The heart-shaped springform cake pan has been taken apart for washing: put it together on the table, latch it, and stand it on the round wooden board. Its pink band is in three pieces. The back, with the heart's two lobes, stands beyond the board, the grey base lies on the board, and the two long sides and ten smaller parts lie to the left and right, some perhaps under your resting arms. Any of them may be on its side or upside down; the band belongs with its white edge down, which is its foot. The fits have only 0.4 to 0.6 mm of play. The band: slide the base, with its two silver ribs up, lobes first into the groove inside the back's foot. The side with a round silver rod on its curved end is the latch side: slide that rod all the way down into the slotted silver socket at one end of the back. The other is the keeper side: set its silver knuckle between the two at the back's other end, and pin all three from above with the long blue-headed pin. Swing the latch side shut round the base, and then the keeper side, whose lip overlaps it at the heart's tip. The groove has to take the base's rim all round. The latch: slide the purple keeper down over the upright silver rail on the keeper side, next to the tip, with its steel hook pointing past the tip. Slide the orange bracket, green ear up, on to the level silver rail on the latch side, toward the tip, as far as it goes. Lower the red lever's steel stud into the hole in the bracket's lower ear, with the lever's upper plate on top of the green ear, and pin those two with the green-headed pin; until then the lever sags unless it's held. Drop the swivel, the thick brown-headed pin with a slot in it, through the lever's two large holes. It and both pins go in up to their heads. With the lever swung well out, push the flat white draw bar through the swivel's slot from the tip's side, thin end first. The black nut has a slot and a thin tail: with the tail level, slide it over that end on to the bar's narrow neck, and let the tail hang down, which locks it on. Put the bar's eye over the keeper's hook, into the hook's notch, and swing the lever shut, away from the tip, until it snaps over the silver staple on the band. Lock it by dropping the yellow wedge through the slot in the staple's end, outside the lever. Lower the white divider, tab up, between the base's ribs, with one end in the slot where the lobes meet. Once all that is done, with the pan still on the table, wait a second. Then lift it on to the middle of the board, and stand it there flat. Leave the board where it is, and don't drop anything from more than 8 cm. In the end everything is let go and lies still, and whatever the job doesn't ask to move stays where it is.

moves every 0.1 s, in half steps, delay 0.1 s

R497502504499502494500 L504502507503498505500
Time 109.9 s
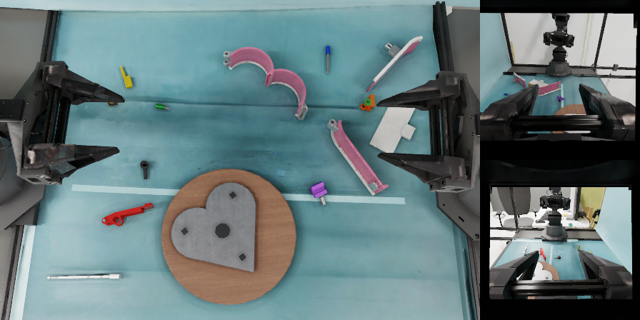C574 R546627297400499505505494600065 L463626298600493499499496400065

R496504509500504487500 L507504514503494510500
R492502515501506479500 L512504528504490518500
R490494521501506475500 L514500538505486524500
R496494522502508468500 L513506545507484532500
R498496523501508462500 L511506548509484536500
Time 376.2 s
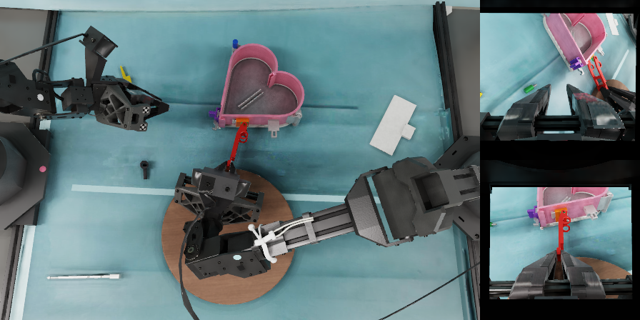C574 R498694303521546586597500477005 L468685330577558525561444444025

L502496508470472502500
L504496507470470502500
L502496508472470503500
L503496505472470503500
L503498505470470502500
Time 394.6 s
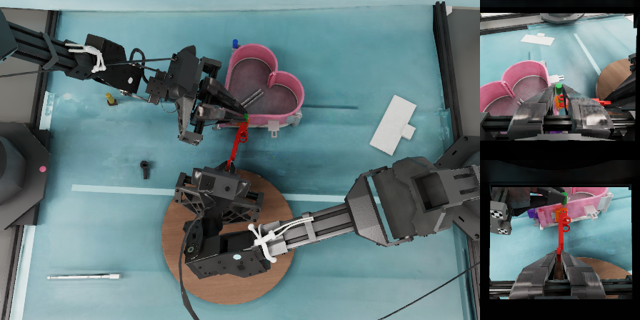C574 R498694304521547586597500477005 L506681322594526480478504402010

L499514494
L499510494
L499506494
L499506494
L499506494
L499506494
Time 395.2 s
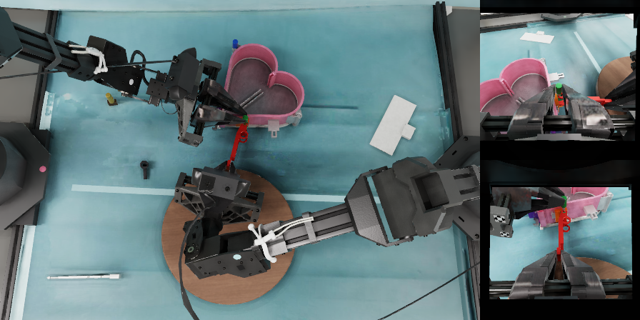C574 R498694304521547586597500477005 L506683322594527480478504402010

L499506494
L500506496
L500506496
L500506496
L498504496
L498504496
L500504496
L501502497
L500504496
hold
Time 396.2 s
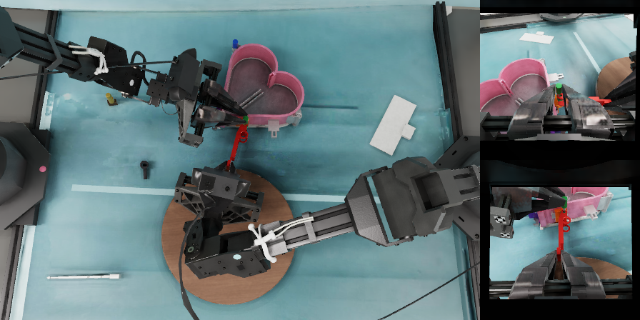C574 R498694304521547586597500477005 L506683322594527480478504403010

L501494502
L501492502
L501492502
L499494503
L499498503
L500502504
L502506504
L500510504
L500506504
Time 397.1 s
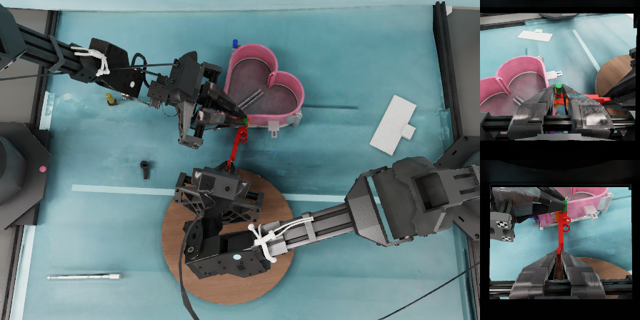C574 R498694304521547586597500477005 L506684321594527479478503403010

L500504504
L500504504
L500502504
L502502504
L500504504
hold
L502500504
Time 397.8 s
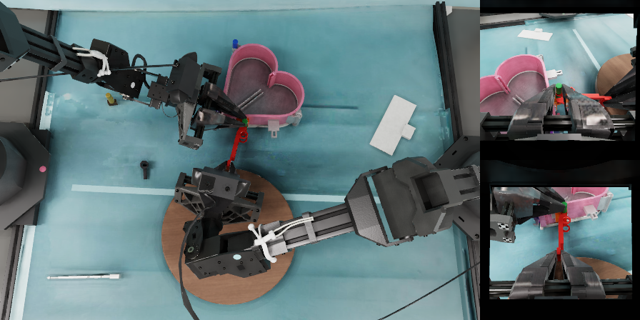C574 R498694304521547586597500477005 L506685322594527479478503403010

hold
hold
L500498504
L500498504
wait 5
L501498502499500498514
L501498502499500498509
L500500500499500498506
hold
hold
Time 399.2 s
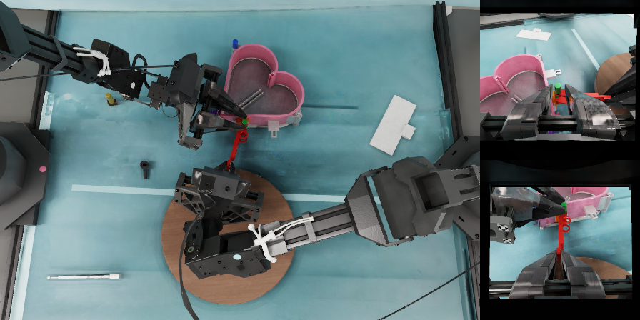C574 R498694304521547586597500477005 L506685321594527479477503403019

hold
hold
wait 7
R499502498500500500514
R499500498500500500509
R499500498500500500505
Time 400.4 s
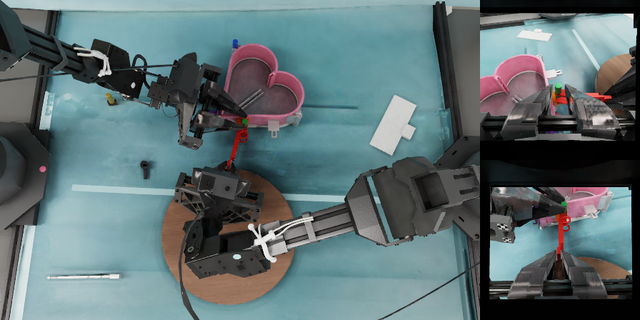C574 R498694304521547586597499476015 L506685321594526479477503403019

R498496496
R497496495
R497498495
R498498496
R498498496
R498496496
R498498496
R498498496
R500498496
hold
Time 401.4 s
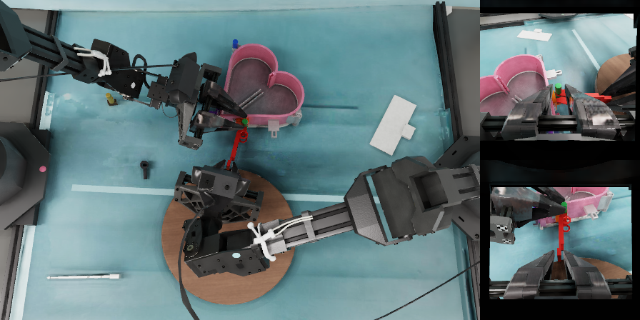C574 R498694304521547586597500476014 L506685321594526479477503403019

hold
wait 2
R496492488 L480494505
R494486474 L460488509
R491484464 L445480514
R491482460 L440474514
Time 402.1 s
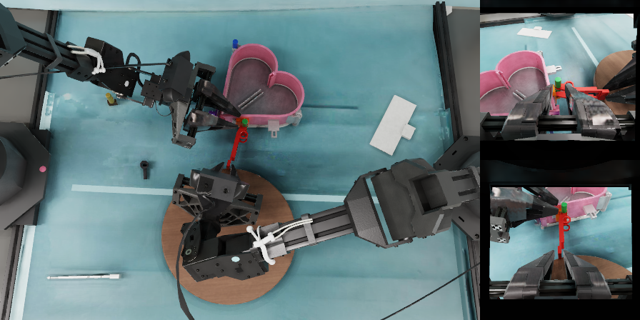C574 R497692301521547586597500476014 L501685323594527479477503403019

R496490475 L436476521500498504500
R500496491 L435480526498496510500
L428486530498494514506
L422490528498494514506
L426492526498494514500
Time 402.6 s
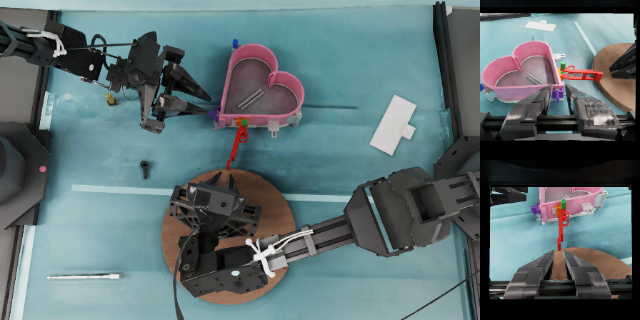C574 R497690297520547586597500477014 L488681328593532481480502402022

L424498522499492516500
R499504503 L420502520500490518500
L421504517499490521500
L420508515499488521500
L419514512499488521500
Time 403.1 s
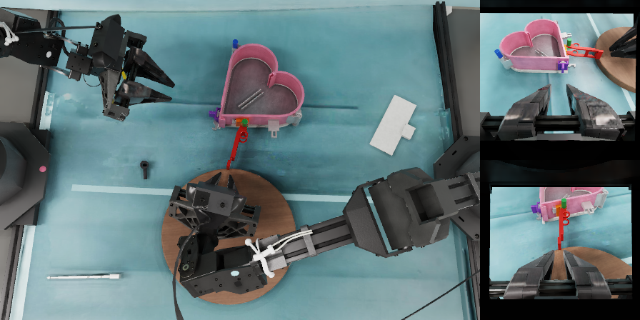C574 R497691297520547586597500477014 L471680334589543488486500401024

L420516509499488521500
L419518507500486522500
L417522504498484523500
L419524503498482523500
L426524499499484521500
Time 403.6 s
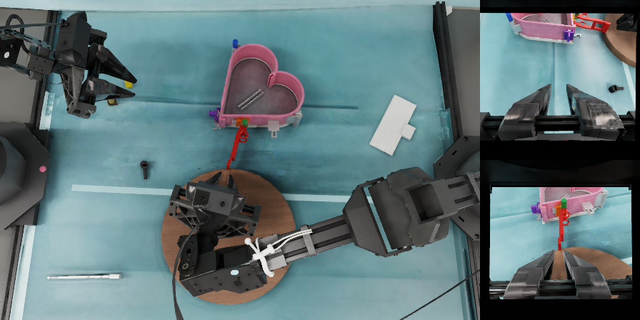C574 R497691297521547586597500477014 L451683336582558499499500400024

L438522497498486519500
L450520498499488516500
L458520496497490513500
L467516496496490511500
L471516496496490509500
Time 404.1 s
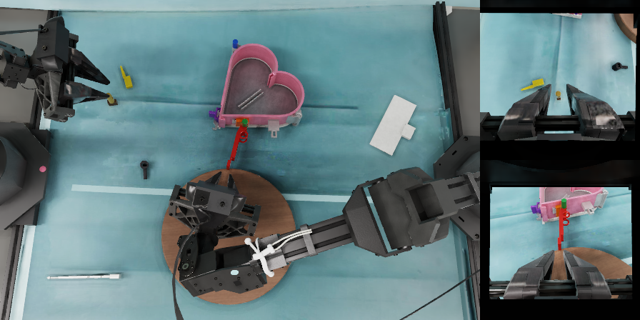C574 R497691297521547586597500477014 L441685336575565506506502400024

L478514496496492506500
L480514496496494506500
L481512498496494506500
L481512498496494506500
L481512498496492506500
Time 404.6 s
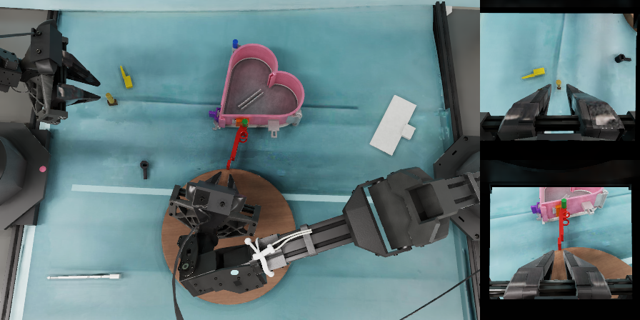C574 R497691297521547586597500477014 L437687336572569509510503401024

L487510497496494504500
L494510496495496503500
L496508497
L497506499
L499506498
L498506496
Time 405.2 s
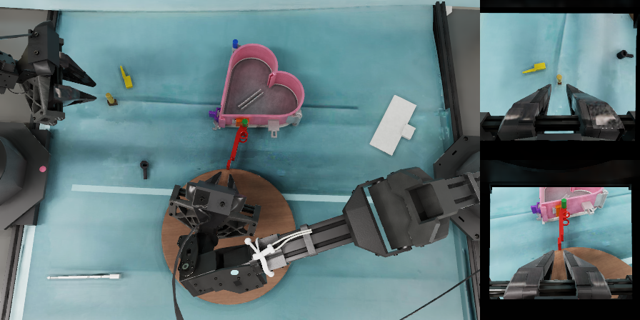C574 R497691297521547586597500477014 L435687336571570510512502401024

L499506498
L499506498
L499504498
hold
hold
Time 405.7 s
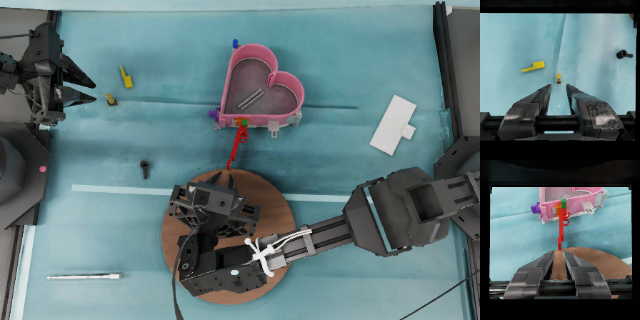C574 R497691297521547586597500477014 L435688336570571509512501401024

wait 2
L505504502
L511510499
L513514500
L517514498
L515510499
L513508500502500499500
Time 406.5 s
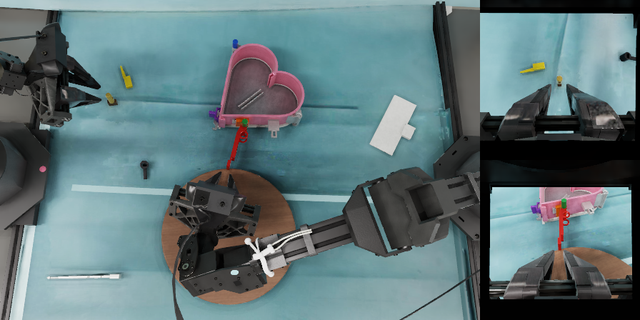C574 R497691297521547586597500477014 L437690336570571510514500401024

L512506501
L511506499
L508506498
L507504496
L507504496
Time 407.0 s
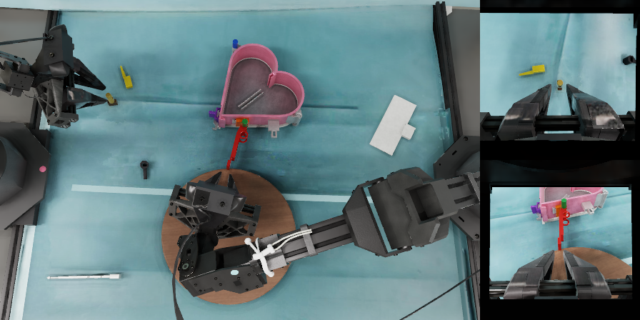C574 R497691297521547586597500477014 L439692337570570511516500401024

L509504496
L508504498
L508504498
L508504498
L508502498
